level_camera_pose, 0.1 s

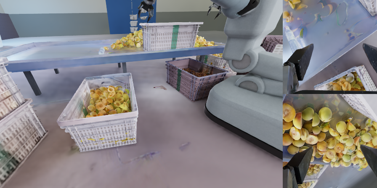R 652 -27 1351, -13 83 55, -76 -44 49, 74. L 15 -13 1090, -26 79 56, 82 49 -30, 74. Camera 662, -1 51 86, 100 2 0
R663493588487583555424456549074 L504497522474579556582549470074

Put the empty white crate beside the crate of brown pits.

R661492587488582556419459542070 L505493531475578557586545475070
